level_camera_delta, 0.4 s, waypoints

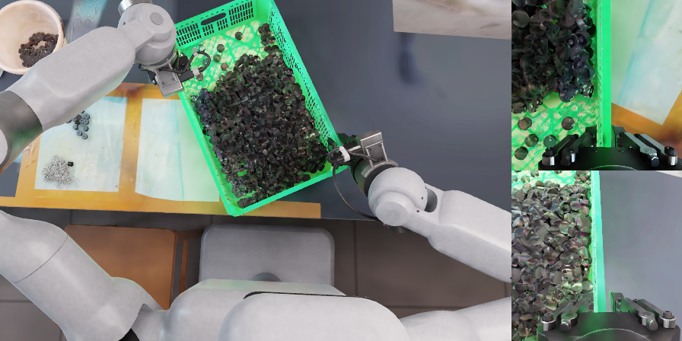R 157 945 243, -23 80 56, 92 0 39, 19. L -209 946 379, -4 99 10, -92 0 -39, 17. Camera 1032, -2 99 17, 100 2 0

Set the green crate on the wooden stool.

R497500498499500500481 L499501500499499500483
